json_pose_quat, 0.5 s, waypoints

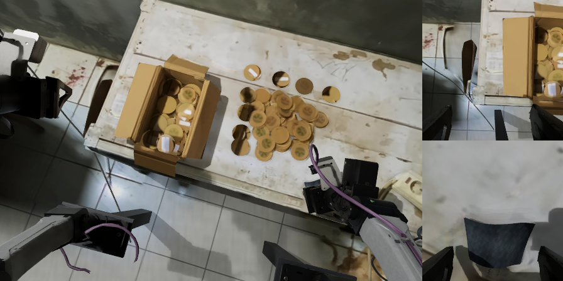R 238 -275 20, 19 10 -98, 47 -88 0, 68. L 273 353 311, 48 0 -88, 0 -100 0, 65. Camera 148 3 787, 20 6 -98, 24 -97 -1
{"right": {"position": [0.238, -0.275, 0.020], "rotation": [0.027, -0.965, -0.238, -0.104], "gripper": 0.068}, "left": {"position": [0.273, 0.353, 0.311], "rotation": [0.001, 0.969, -0.001, 0.249], "gripper": 0.065}}

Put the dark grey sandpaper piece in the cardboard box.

{"right": {"position": [0.244, -0.273, 0.014], "rotation": [0.031, -0.967, -0.230, -0.108], "gripper": 0.069}, "left": {"position": [0.272, 0.353, 0.311], "rotation": [0.002, 0.969, -0.005, 0.246]}}
